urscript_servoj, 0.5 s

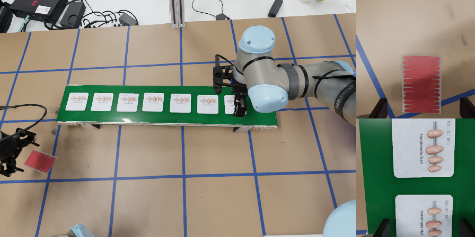R joints 96 -71 106 -126 -91 -80, 546 -195 83, 0 0 -100, 100 -7 0, 87. L joints -49 -92 -133 -46 89 -28, 383 524 61, 0 0 -100, 93 -36 0, 88. Camera 173 -22 811, 41 4 -91, -2 -100 -5
servoj([1.6720, -1.2365, 1.8506, -2.2051, -1.5849, -1.4001]) # right
rq_move(1) # right
servoj([-0.8618, -1.6025, -2.3200, -0.8078, 1.5609, -0.4956]) # left
rq_move(0) # left

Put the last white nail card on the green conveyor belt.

servoj([1.6735, -1.2745, 1.8155, -2.1309, -1.5849, -1.3986]) # right
rq_move(0) # right
